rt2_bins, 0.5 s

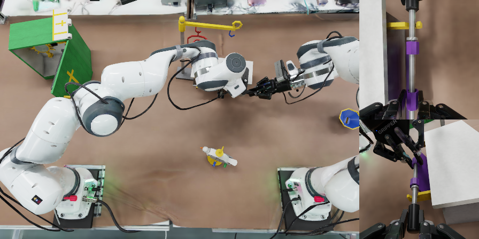R 422 -303 89, -4 83 -55, 94 -15 -30, 19. L 443 -147 91, 22 -2 -98, -97 14 -22, 20. Camera -38 26 1051, 32 2 -95, 0 -100 -2

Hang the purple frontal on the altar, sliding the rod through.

0 129 128 128 128 128 128 255 128 128 128 129 130 128 163
